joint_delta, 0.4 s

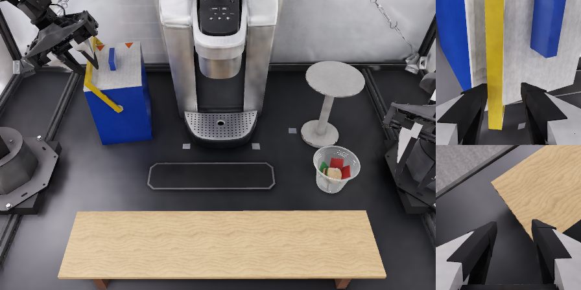R joints 20 -53 59 32 50 -47, -149 -291 215, -58 39 -71, 57 82 -1, 29. L joints 55 -35 46 -20 63 -38, 152 281 204, 7 -43 -90, 17 -89 43, 28. Camera -497 0 668, 68 1 -74, 0 -100 -1

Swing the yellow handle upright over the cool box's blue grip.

R500500500500500500501 L332648346672619284499
